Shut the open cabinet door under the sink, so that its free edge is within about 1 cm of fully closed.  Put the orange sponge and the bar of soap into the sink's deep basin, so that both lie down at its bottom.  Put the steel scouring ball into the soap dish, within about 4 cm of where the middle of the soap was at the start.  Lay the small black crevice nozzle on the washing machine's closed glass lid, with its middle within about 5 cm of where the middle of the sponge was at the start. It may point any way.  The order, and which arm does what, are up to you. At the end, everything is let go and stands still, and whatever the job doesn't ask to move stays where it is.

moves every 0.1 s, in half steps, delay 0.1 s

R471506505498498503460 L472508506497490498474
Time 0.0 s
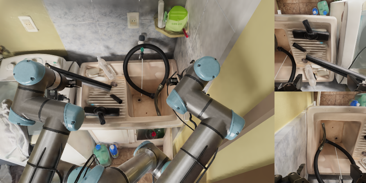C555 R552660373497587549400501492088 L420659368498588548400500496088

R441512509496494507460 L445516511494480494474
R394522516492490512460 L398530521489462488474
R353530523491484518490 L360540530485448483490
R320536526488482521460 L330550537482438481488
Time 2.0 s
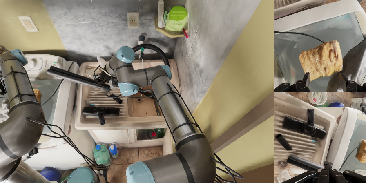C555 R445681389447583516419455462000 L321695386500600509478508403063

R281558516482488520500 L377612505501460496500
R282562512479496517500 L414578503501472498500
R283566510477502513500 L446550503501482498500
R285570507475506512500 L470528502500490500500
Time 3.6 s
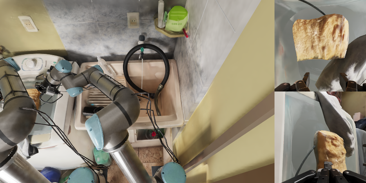C555 R350713391430571492430430490000 L303711387500600508499508400063

R479508498
R491504499
R496502499
hold
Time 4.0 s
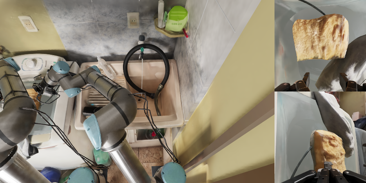C555 R346715391430571492430429492000 L303711387500600508498508400063

hold
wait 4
L503528502
L505556503500502500500
R497532498 L506586506500504500500
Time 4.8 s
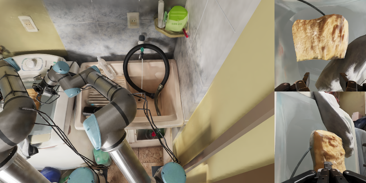C555 R346715391430571491430429492000 L303711387500600508498508400063

R492564497500502500500 L507610507500506500500
R486592496 L506616506
R482612495500506500500 L507616504
R471600493 L517592504
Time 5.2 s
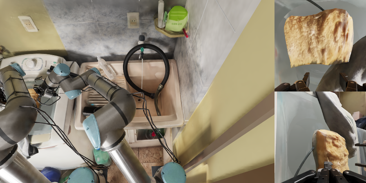C555 R345720391429570492430429492000 L304723388500600508496508400063

R463584495 L528572504
R467558495 L527548503
R476536496 L519530503
R484518499 L512516503
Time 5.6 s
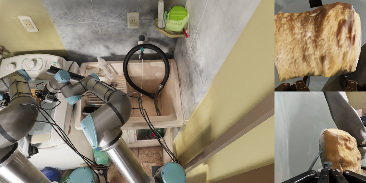C555 R342731390429570493430429493000 L307732388500600508496508400063

R491508499 L506506502
R496504499
R497502501
R498502499
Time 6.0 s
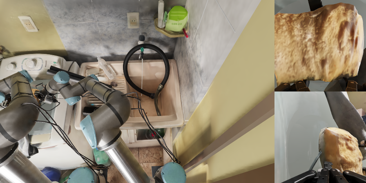C555 R341732390429570493430429493000 L308733388500600508496508400063

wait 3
R494500498 L506500502
R487500498 L513500502
R487482498 L513482502
R489464498 L513464502
R510454499500494500500 L533458500501496498500
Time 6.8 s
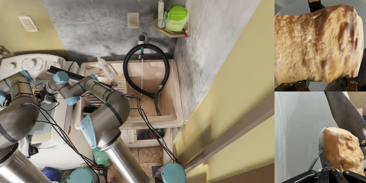C555 R340732390430571494429429494000 L308733388499600508496508400063

R529446503500488500500 L552458501501490496500
R563448510501480498500 L584468500501484496500
R589460518501474498500 L615480499501476496500
R609474519499470497500 L636492496500472493500
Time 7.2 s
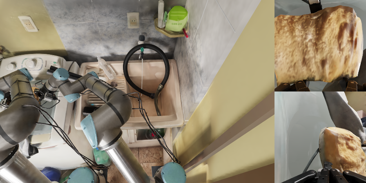C555 R343728391431572491429430491000 L311727388499600509500509400063

R621482520501466498500 L646500496500468493500
R627484521499466497500 L654502496500468493500
R630486521499464497500 L656504495500466493500
R628486520498464499500 L655504497500466493500
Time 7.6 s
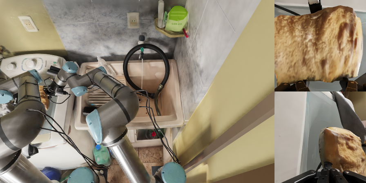C555 R357726395434573482429432482000 L326727387499600508513508401063

R628488520498464499500 L657504498502466494500
R627488519498464499500 L657504498502466494500
R625488518498464499500 L656502500502466494500
R612498516500468500500 L641512500501472496500
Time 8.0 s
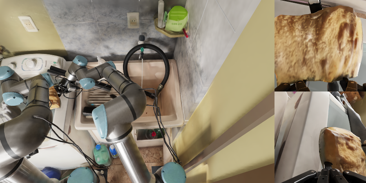C555 R373726398439574473431433472000 L344727386500600508527508404063

R599508513500472500500 L626520501501476496500
R575522506500482500500 L598536504502484497500
R555536503499488502500 L575548506502490497500
R546532504499494502500 L540542500
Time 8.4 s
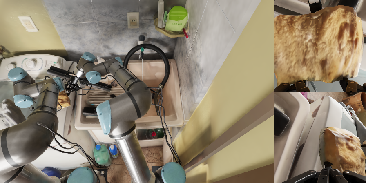C555 R385727400443575467434434464000 L357729386500600508537508407063

R541522508 L513532494
R529512507 L502518494
R522504507 L494512494
R514498507 L493508493
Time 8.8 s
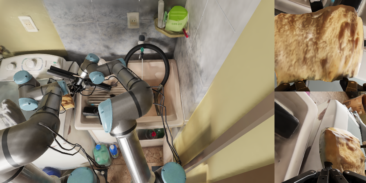C555 R390731401443574465436433463000 L361733386501600510539508408063

R509496504 L495506497
R506496502 L497504498
R504496501 L498504499
R503496499
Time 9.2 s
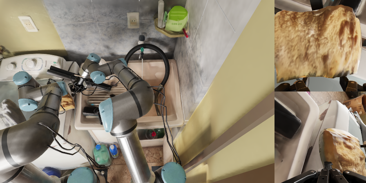C555 R392731402443574465436433463000 L361734385501600510539508408063

hold
hold
hold
hold
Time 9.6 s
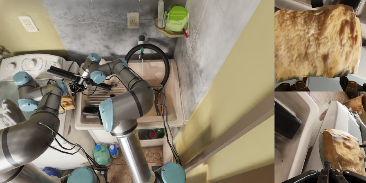C555 R392731402443574465436433463000 L361734385502600509539508408063

hold
R515492510494504513500 L495470497
R530482520487508527500 L490442493
R538480523479510543540 L487392491
R540478519472510553540 L483352489
R527484506468502560540 L486324488
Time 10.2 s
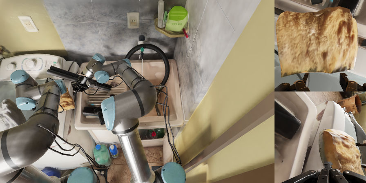C555 R395729403436567463442426468000 L360729384502600509539508408063

R516490494464494562540 L489308488
R502500482461486563540 L493324488
R492508476461482563540 L497342491
R486508474462482561536 L500388493
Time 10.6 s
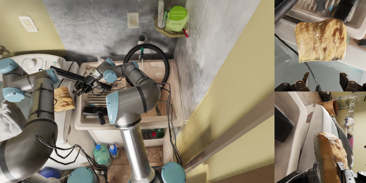C555 R397728402423542453463409479041 L358708383502600509539508408063

R484510473464484558536 L501426496
R488508482474490543526 L499458497
R492506487483494530512 L499476497
R494502494491498518500 L500486500
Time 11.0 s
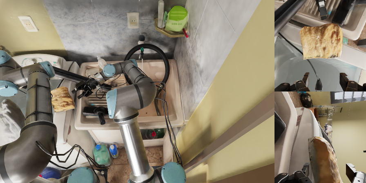C555 R395729399420517443486402491076 L358698382502600509539508408063

R497502498495498508500 L500490500
L500494500
hold
hold
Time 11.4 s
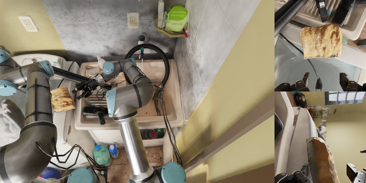C555 R395729398420511441491401494077 L358696382502600509539508408063

hold
hold
hold
hold
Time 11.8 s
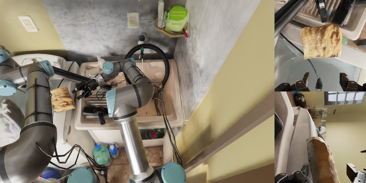C555 R395729398420510441491401494077 L358696382502600509539508408063

R483510486500504500500
R465520472500508500500
R451522465500508500500
R442520462502508501500
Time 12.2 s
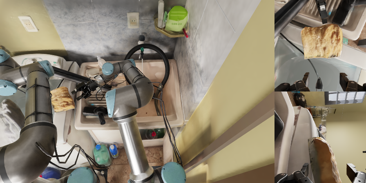C555 R393731397419511442491401494077 L358696382501600510539508408063

R440514463
R440508463
R454502472
R469500482
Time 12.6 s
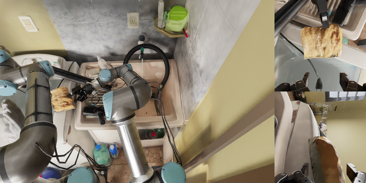C555 R386733392418511444491401494077 L358696382501600510539508408063

R483496489499500502460
R492494495499500502460
R497492498499500502460
R497492501
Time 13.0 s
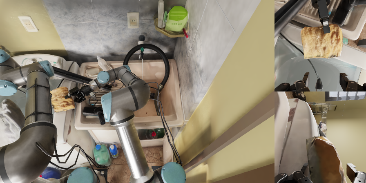C555 R383733391418511444491401494070 L358696382502600509539508408063

R497492501500500500460
R499494502500500500460
R503466502500500500460
R508436505500500500460
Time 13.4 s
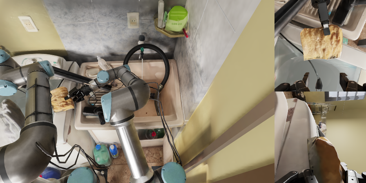C555 R383732391418510444491401494051 L358696382502600509539508408063

R513412509
R517396511500500500460
R515416510500502500460
R510438507500502500460
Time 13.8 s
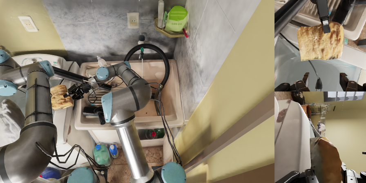C555 R384724391418510444491401495048 L358697382502600509539508408063

R507462504502502501460
R505478503
R502488504
R502492501
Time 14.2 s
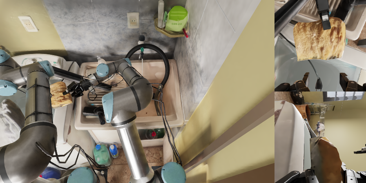C555 R385719392418511444491401494048 L358697382502600509539508408063

R502496501
hold
hold
hold
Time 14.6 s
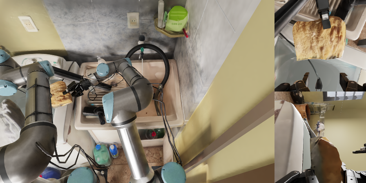C555 R385718392417510445491401494048 L358697382502600509539508408063

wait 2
R526486508499504487490
R552472515500510474490
R595448527500520452490 L529500507498514499500
R630428535501528436490 L558500514497528498500
R661422543503534423490 L607502527495550497500
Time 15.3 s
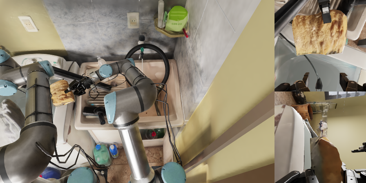C555 R391715393417518447482402495047 L359696383502600509538508408063

R681420549504540414490 L648502537493568496500
R694436554499552413490 L678506543493584496500
R704450558497562417490 L697506546492592495500
R712476560492574425490 L708506548492598495500
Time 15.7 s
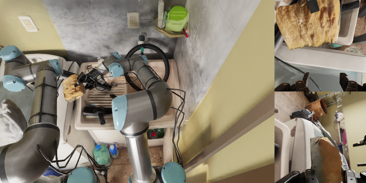C555 R408706398420542457454411498047 L371696386505600507519506402063

R714496560489582433490 L712506549492600495500
R717516559487588439490 L714510550492602495500
R718530557487590443490 L713512551492602495500
R719540556486590445490 L711526555492602495500
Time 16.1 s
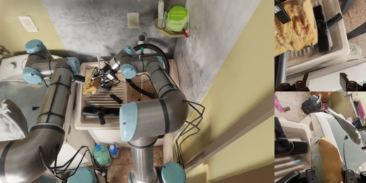C555 R437704406429568481430432522047 L399697393509600500473502404063

R718544555487592446490 L708540555492600495500
R718546555487592446490 L701562558493576496500
R718546555487592446490 L693580560495552497500
R718550555487592446490 L682602562497530498500
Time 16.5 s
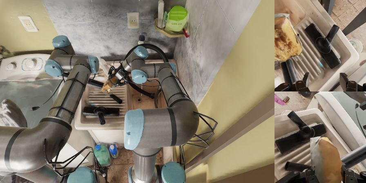C555 R463709412443582502430450552047 L424701400509599493438500422063

R718556555487594446490 L671618564498516499500
R709576554485598442490 L660634562500506500500
R698594551485604440490 L651640561
R673626547490588453490 L631628552
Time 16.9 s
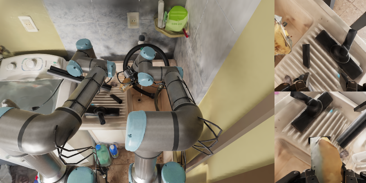C555 R488716419467593514447469579047 L444714408509599492431500428063

R649652543495570468490 L612612545
R612678538500550481490 L577580529
R582696532504538491490 L548552517
R555708526505528496490 L528532509
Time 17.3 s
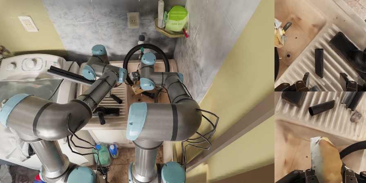C555 R507733424487597519470478593047 L458727414509599492431501428063

R533716522506524499490 L515518503
R521720519504522501490 L507510500
R513722516504522501490 L504506498
R511722517504522501490
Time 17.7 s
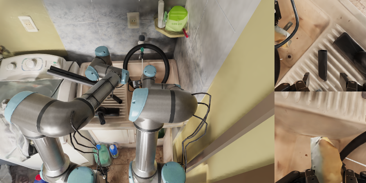C555 R512758427490597522480476595047 L461730415509599492431500428063

R509722515504522501490
R507700514504518501490
R505678511504516501490
R503646509503510499490
